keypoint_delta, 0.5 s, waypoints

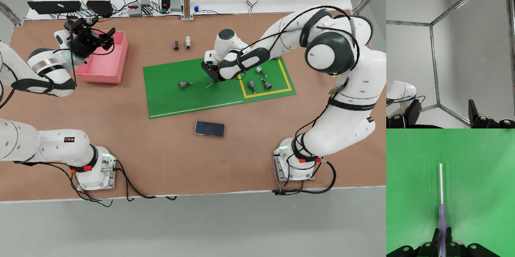R 156 993 640, 1 100 0, -62 1 79, 11. L -313 531 567, 82 -54 17, -53 -84 -12, 64. Camera 1018, 1 95 31, 100 -1 0

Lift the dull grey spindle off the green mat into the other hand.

R498507505492501509504500493 L500500500502504500498496500
